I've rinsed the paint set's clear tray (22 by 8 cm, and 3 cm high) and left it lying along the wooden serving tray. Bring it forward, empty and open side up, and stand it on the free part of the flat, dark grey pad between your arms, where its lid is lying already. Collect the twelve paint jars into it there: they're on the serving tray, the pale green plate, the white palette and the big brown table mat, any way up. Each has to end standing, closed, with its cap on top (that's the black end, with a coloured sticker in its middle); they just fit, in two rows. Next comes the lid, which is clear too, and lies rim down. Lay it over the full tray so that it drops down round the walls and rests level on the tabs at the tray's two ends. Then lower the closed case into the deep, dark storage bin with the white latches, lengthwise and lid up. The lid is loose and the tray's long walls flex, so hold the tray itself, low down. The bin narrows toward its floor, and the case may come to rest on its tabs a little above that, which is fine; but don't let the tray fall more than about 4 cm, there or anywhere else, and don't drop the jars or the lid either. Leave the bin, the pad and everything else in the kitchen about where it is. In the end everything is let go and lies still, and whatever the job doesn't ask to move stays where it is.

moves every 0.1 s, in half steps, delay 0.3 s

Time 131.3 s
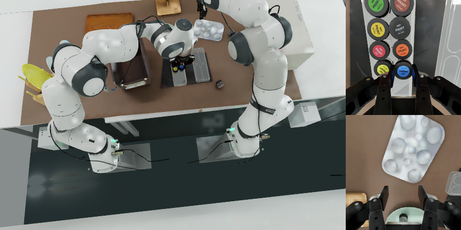C574 R537740477500600500518500402057e576651366 L510759401500600499599500514034e421646336

L498498498
L496498498
L496498498
L496498498
L496498498
L496498498
L496498498
L496498498
L496498498
L496498498
L498498498
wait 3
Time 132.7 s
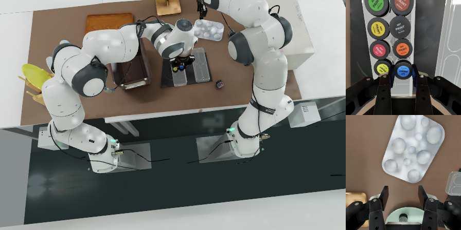C574 R537740477500600500519500402057e576651366 L510759401499600500599501514034e421646336

hold
hold
L502500500498500500514
L500500500498500500512
L502500500498500500512
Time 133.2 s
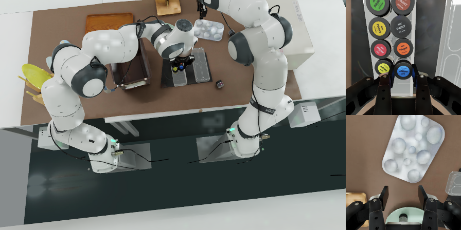C574 R537740477500600500519500402057e576651366 L510759401499600500599501514034e421646336

L502500500498500500506
L500492500
L500482500
L490456497
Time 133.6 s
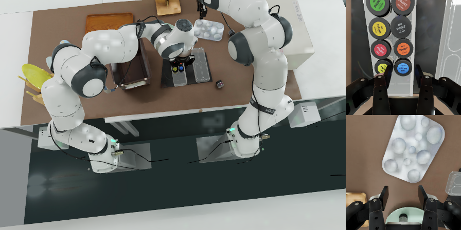C574 R537740477500600500519500402057e576651366 L510759401499600500599501514046e421646336

L479432494
R494500499 L461414490
R486500499 L447406486
R482502496 L442410482
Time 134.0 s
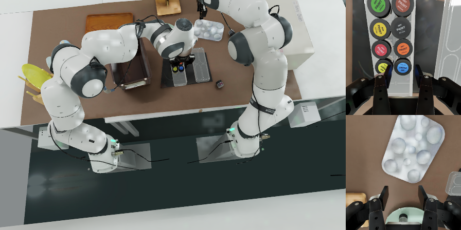C574 R537740477500600500519500402057e575651366 L509756401500600500599500514045e420645334

R468502495 L432422477
R458502494 L424432472
R448502493 L419438469
R458500496 L436458473
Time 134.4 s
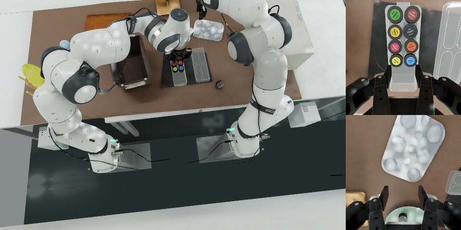C574 R535740477500600500519500402057e575651366 L504743402500600501599500515045e416640327

R452502493 L432462473
R446502492 L429462470
R437502489500506498500 L419460469
R449502491500506498500 L434466475
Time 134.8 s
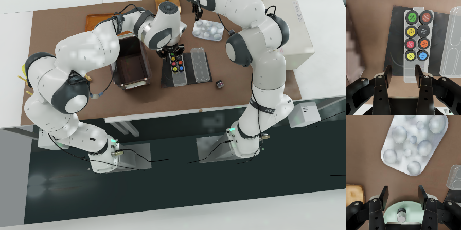C574 R529741476499600500521500402057e573652366 L494734400500600501599500515045e411635318

R447504490498506498500 L428466474
R445504490498506498500 L422468472
R439504488498508498500 L413468471
R451502489498508498500 L430474475
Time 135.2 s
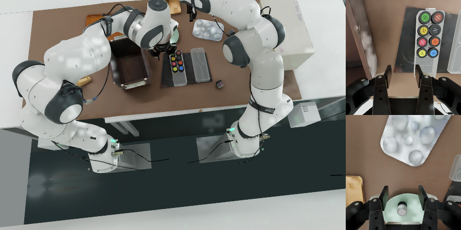C574 R521742474499600501522501402057e571654367 L484728398500600500599500515045e408632309

R449504487498508496500 L426476472
R447506486498506496500 L423478470
R439508484496506496500 L413478469
R453506487496506496500 L430484473
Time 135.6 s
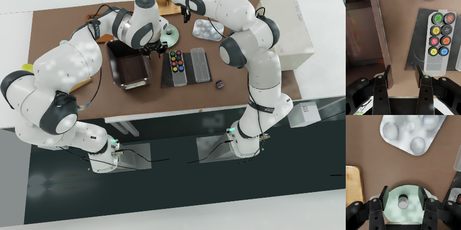C574 R513743473498600501522501402057e568656367 L473724397499600500599500515045e405630300

R453510489498506496500 L426486472
R451514491498506496500 L423488470
R445518488498508496500 L413490469
R457514489498508496500 L430492473
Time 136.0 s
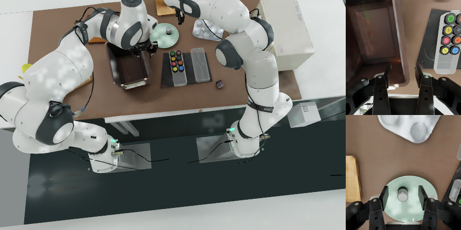C574 R506744471498600500522501402057e565658368 L463721395499600500599501515045e403630293

R459520490498506496500 L428496472
R463526490498506496500 L425500470
R463532490498506496500 L417502469
R471526493498508498500 L434502473
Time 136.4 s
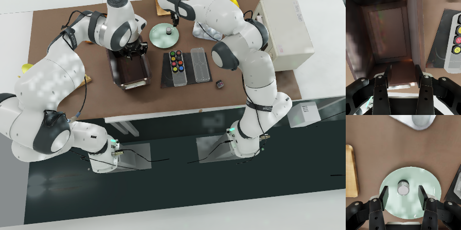C574 R498747470498600501522501402057e561662369 L451719393499600500599501515045e400630285

R474528495500508498500 L438504474
R480528498500506498500 L448504475
R482528498500506498500 L452506475
R484526498500506498500 L456506477
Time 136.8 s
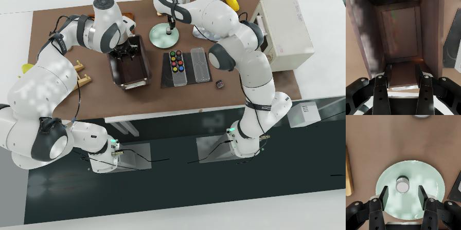C574 R493752469499600500522500402057e559666370 L439720391499600500599501515045e399631279

R484520500502506498500 L468504483
R488518501502508498500 L473504485
R490516501502508500500 L479502486
R492516499502508500500 L481502488
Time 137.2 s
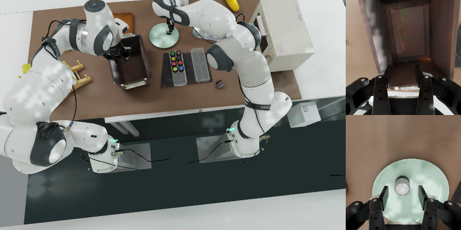C574 R492756468500600499522499402057e558668371 L432721389499600500599501515045e397632275

R492516499500506500500 L481502490
R494514497500506498500 L483502490
R494514495500506498500 L487500493
R492514497500506500500 L493500493
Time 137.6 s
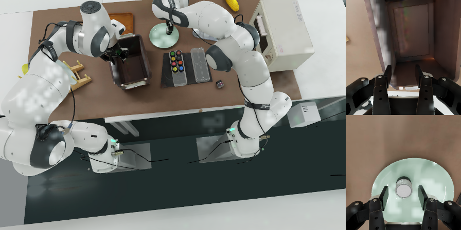C574 R491759469499600500522500402057e557669372 L429721388500600499599500515045e397632274

R492508497502506500500 L495498493
R492504497502506500500 L497498494
R494502495500506500500 L496498496
R495500493500506500500 L496498496
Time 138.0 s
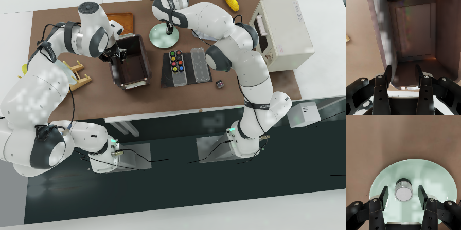C574 R491762469500600499522499402057e557670372 L428722387500600499599500515045e397632273

R497500494500506500500 L498500496
R497498494500506500500
R497498494
R497500494
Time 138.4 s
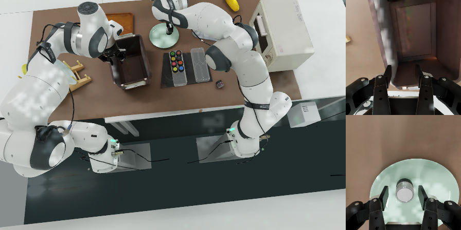C574 R491762469500600500522500402057e556671372 L427722387500600499599500514045e397632272

R498500496
hold
hold
R504498498
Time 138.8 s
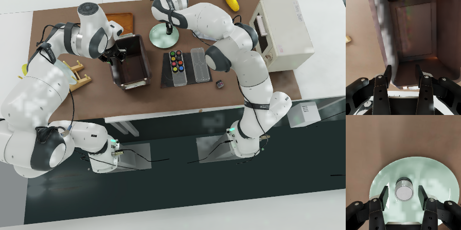C574 R490762469500600500519500402057e556671372 L427722387499600500599501514045e397632272

R504498498
R504498498
R504496498
R502496498
R502496498
R502496498
R502496498
R502496498
R502496498
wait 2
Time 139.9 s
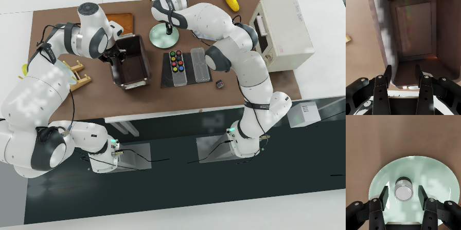C574 R490762469500600500519500402057e556670372 L427722386499600499599501514045e397632272

hold
hold
hold
R500500502500500500460 L506496501501500494526
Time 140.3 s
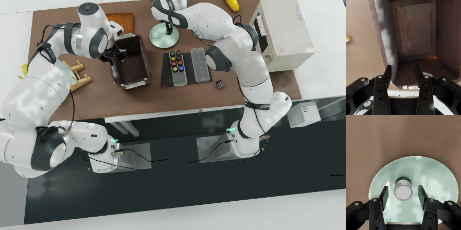C574 R490762468499600500519500402057e556670372 L427722386499600499599501514045e397632272

R500500502500500500460 L512496501503498490526
R500500502500500500460 L526492505504500480525
R500500500500500500461 L535488508507500471513
R500500500500500500467 L547484509510500459500
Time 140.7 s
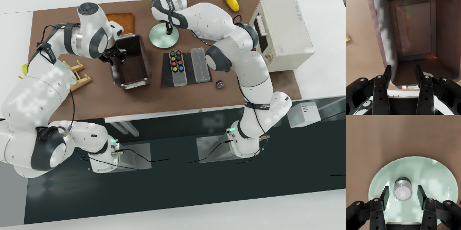C574 R490762468500600500519500402047e556670372 L428722386501600499599500514052e397632272

R500500500500500500467 L557484510513498453500
R500492500500500500467 L564488505515498449500
R500484500 L566490501516498447500
R498462496500500504490 L568490499516498447500
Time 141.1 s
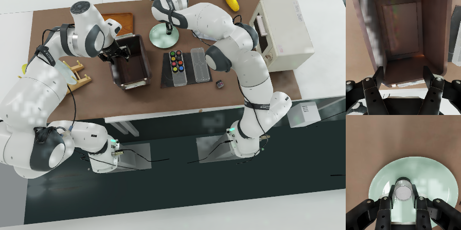C574 R490762468500600500519500402033e556670372 L434719387516599500598484515071e396633271

R499442492497500508490 L566490499514498447500
R498422476494500519490 L566490499514498447500
R498412460491500529490 L566490499513498449500
R504432462491498525490 L544496499510498465500
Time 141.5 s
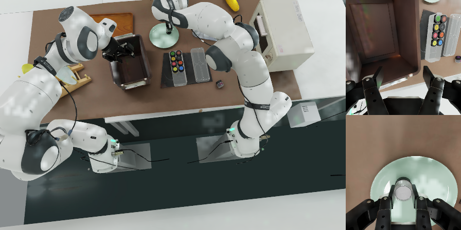C574 R490760469499600501519501402033e557669371 L445716389542590506589457514071e391633269

R505438448491496531490 L544498499508498465500
R501442434492494539490 L548494499508498461500
R496460441492494535490 L540496500507498469500
R503456430492496537490 L542500500507498467500
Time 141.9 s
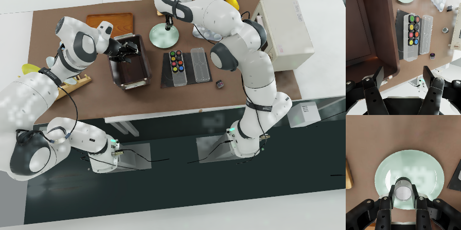C574 R489748466489599498517500401033e561661368 L454714389563577511576436512071e386634269

R506450422492496541490 L548500501508496463500
R505458434494496536490 L540502502507498471500
R511456429496496538490 L542508502505498468500
R510452421496496542490 L548508507506498464500
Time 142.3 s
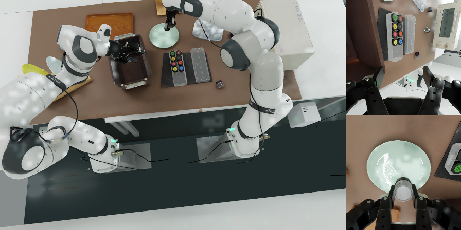C574 R489742459471596494517499401033e568652363 L461711390577562513562422510071e382634271

R507460434496496536490 L541510510505498472500
R515458429496498538490 L545518511503498472500
R516452425496498542490 L551516511503498468500
R512460439498498536490 L543516511503500472500
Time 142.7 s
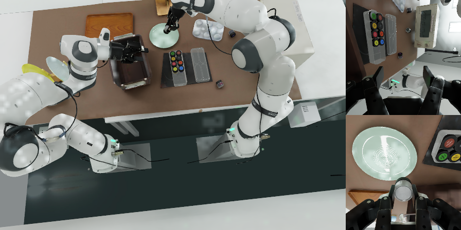C574 R489736449454588490518498402033e576644356 L468708390588545516544411506071e379634273

R519458434498498536490 L547520509503500470500
R518452427498498540490 L551518509504500466500
R512458439498498534490 L543518509503500472500
R519454432498498538490 L551524509501502474500
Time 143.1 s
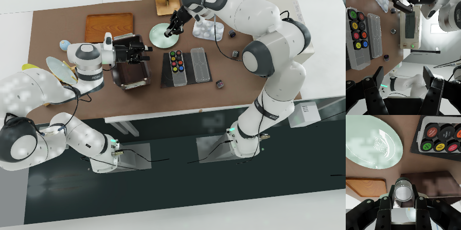C574 R491731439438578487518497402033e582638349 L474706391594528519528404504071e378633279

R522448424496498542490 L557524512500502476500
R517454437498498536490 L551522511500502482500
R523450432498498540490 L555526516499502488500
R524444428497498544490 L556524520499502490500
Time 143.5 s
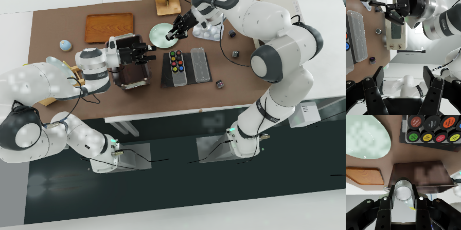C574 R494727430426565485518498402033e587634342 L481705391598510519510401501071e381631287

R518450442498498538490 L548520519
R525448438500498540490 L543524516
R527444434499500544490 L537526514
R520448446500500538490 L529524511
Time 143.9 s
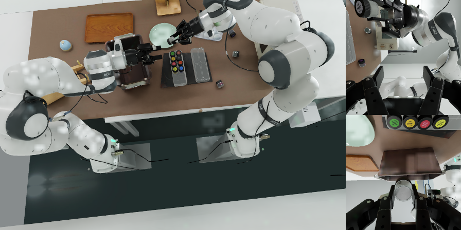C574 R497722420415550483518497402033e591631335 L487705392598500519500400500071e385630293

R524448440500500540490 L523522506
R521442436499502544490 L520524504
R516446447500502538490 L518524504
R507450450500502536490 L516524502
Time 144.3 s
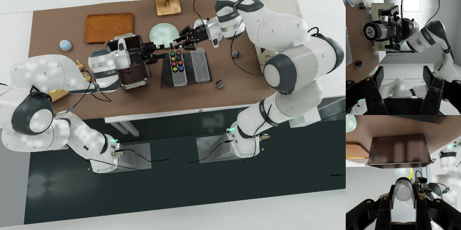C574 R500718410408533481519497402033e594630330 L490705394598498519498400500071e388630297

R498452458500502534490 L516524502
R490454461501502532490 L514522503
R485460470503502526490 L510518505
R480466480504502521490 L503512506
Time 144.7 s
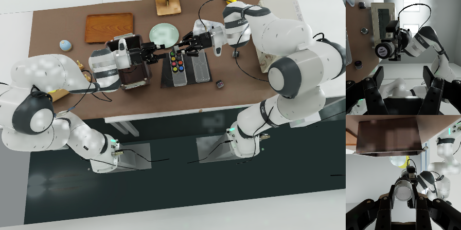C574 R502713401403516480520497402033e597629326 L491705394598498519498400500071e388630298

R475468487504502517490 L497504506
R475468489505502515490 L496500504
R475470491505500513490 L496496500
R474472495507500511490 L496496498
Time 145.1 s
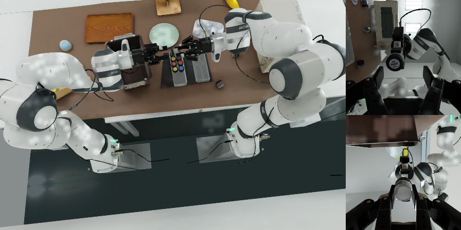C574 R501711396402506481519497402033e597629325 L493708394598500518500400501071e390630300

R474474497507500509490 L498496496
R474476499507502507490 L498496496
R480478502505502507490 L498496496
R483480506506502505490 L498496496
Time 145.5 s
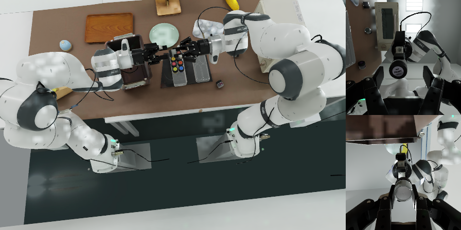C574 R498710394402502480519497402033e597629325 L493709395598500518500400501071e390630300

R489482507506502505490 L496496496
R489482509506502505490 L496496496
R489482509506502505490 L496496496
R489482509506502505490 L496496496
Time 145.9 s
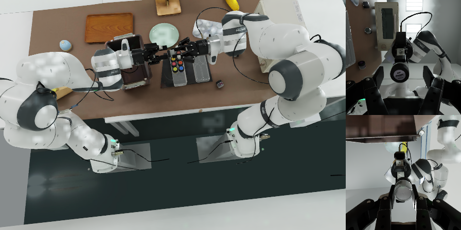C574 R496709393402501480520497402033e596629325 L493709395598500518500400501071e390630300

R491484507506502505490 L498496496
R493486505 L498498496
R495490506 L498500496
R498494504 L498502496
R500496504 L498504496
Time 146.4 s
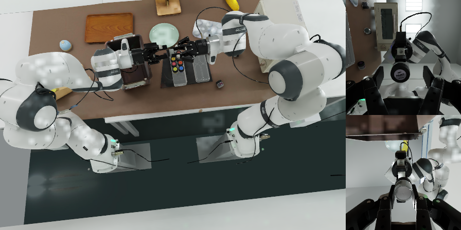C574 R496708393402500481519499402033e596629325 L493708395598500519500400500071e390630300

L498502496
hold
hold
hold
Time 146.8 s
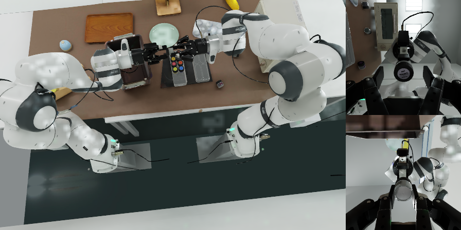C574 R495707394402499481519500402033e596629324 L493708394598500519500400500071e390630300

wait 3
L500500500500500500460
L500500500500500500460
L500500500500500500460
L500502500500500500460
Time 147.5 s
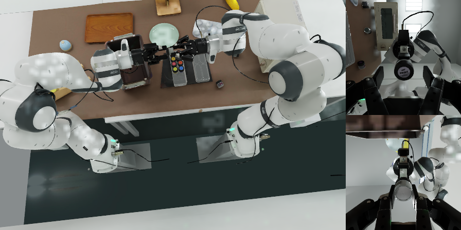C574 R495707394402499481519500402033e596629324 L493708394598500519500400500070e389630299

L500500500500500500460
L500502500500500500466
L500502500500500500466
L500502500500500500466
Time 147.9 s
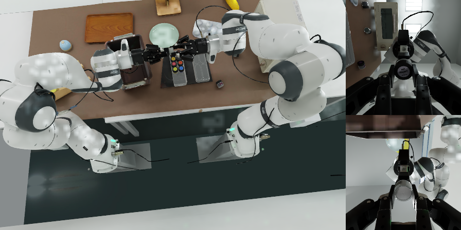C574 R495707394402500482518500402033e596629324 L493708394598500519500400500034e389630299

R500502498500498500524
R500502498500498500524
R508502501500498500524 L496504500
R518502502500498500516 L492506499
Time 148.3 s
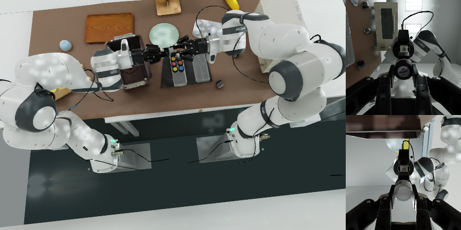C574 R495707394402500482518500402033e596629324 L493708394598500519500400500034e389630299

R539504508504498496500 L482512498502500502490
R557504510507498495500 L470516497502500504490
R579508518515498490520 L464522494501500514490
R592506524524496486520 L463524490500502522490
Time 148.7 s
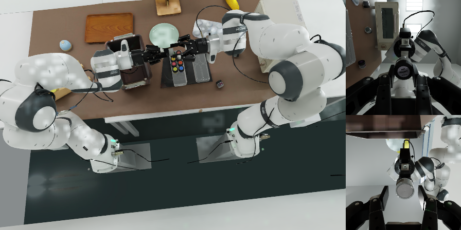C574 R496707395402500482518500402057e596629324 L492709394598501519500400501034e389630299

R595508530536494482518 L479518486496502534490
R593510536544492478506 L494510483494502542490
R586516543549492475500 L518506484493502550490
R583524549551490471500 L533504487493504552490
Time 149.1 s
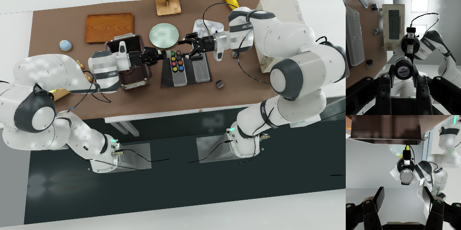C574 R506710398402506482518505402074e598629324 L489714393598508520508400502034e388630298

R579528554551488469500 L543510496494504554490
R579530556549486469500 L550520503492504554490
R578532560549484469500 L552532507492502554490
R578536562549482469500 L551540509492502554490
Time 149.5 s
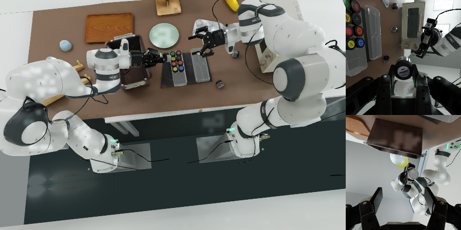C574 R518712405404522482524525406077e600629322 L490716390593532518531405506034e386630291

R578538564547480471500 L551552513490502553490
R578542566545478471500 L551558515490502555490
R579546571543476470500 L548564519488502555490
R579552575542474468500 L546566523488500555490
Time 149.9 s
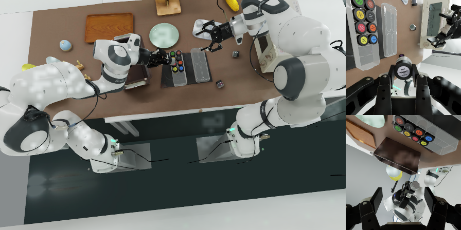C574 R529716413410541483535542416077e601629322 L494719388581556516556417509034e389630290

R577556576542470468500 L542568524488500553490
R576556578540468468500 L538570526490500553490
R576558580538466468500 L534572522488500553490
R578556580536466467500 L532572519486500555490
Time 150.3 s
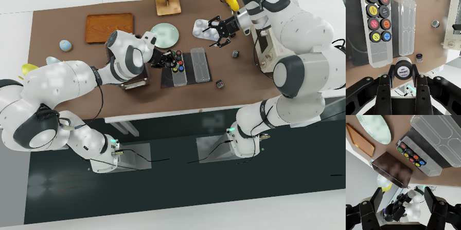C574 R540720421419557486550553431077e601629323 L499726387562577512577437512034e395630294

R578558580534466467500 L528572519484500555490
R580556581534464467500 L526572521484500555490
R580558579532462465500 L522574522484500553490
R580558579530460465500 L518578522484500553490
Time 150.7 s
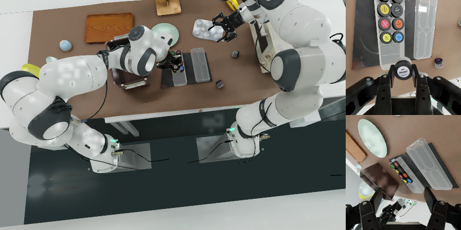C574 R550726430431572488567556451077e600630329 L503734387539592509591460513034e404630301

R578558578528460465500 L516580524487500545490
R578558580526458464500 L514582524490500539490
R578560580524458464500 L512580521491500527490
R578560580524458464500 L508578517494498519490
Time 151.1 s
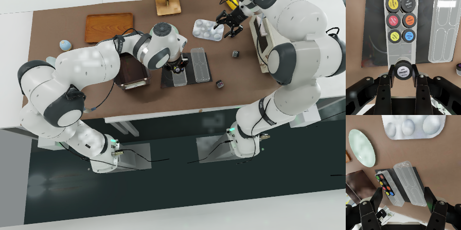C574 R561732439446584491582550473077e599631335 L504742387515599504598485514034e411633310

R576562580522456464500 L500568516497498514490
R576564578520456464500 L492558517499498512490
R575566576516454461500 L488544521499500508490
R573570576514454461500 L483534524501500506490
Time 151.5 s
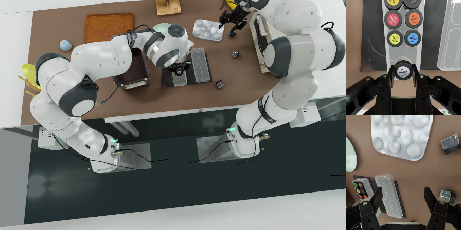C574 R570738447461592494592539492077e598632340 L506750388504600500599496514034e418637318

R565576571512454461500 L479528526
R557578566510456465500 L475526526
R541564551507468473500 L478526522
R530560541504474478500 L478526518
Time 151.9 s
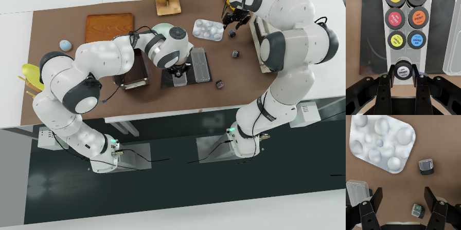C574 R580745456478598497596522515077e597635347 L505755388502600499599498515034e419638321

R527556533502478480500 L480526516
R525552529502480482500 L482524516501502506490
R522544524501484486500 L482524514501502506490
R518540522501488488500 L484522514501502506490
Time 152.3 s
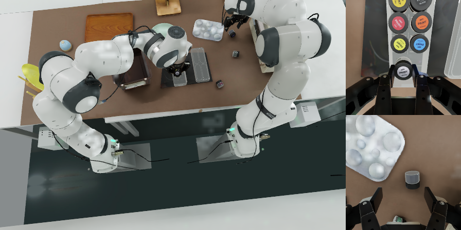C574 R586755462492600499595508532077e595639355 L504756389502600499599498516034e419638321

R516536520501490490500 L484522514
R516534518501490490500 L484522514
R514534518501490490500 L487522513
R514534516501492490500 L493518507
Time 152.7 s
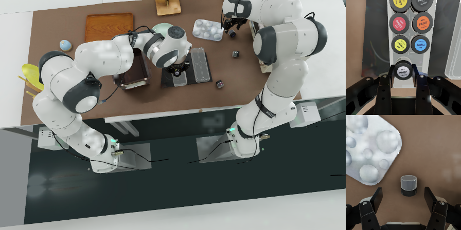C574 R587760464496600500593504536077e594640358 L503756390502600499599499516034e419638321

R513534513501492492500 L500510504
R513536513501492492500 L504502502
R513530511499494492500 L504496502
R513524509499494492500 L504494502
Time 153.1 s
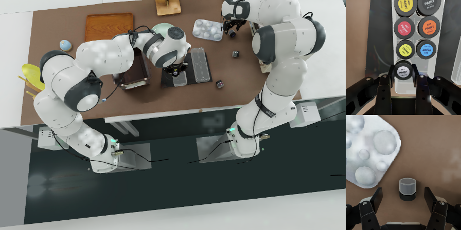C574 R587762464497600500593503537077e594641359 L501759391499600500599501515034e419639322

R513520511499494492500 L504494502
R513516511501494492500 L504494502
R513514511501494494500 L504496500
R513514511501494494500
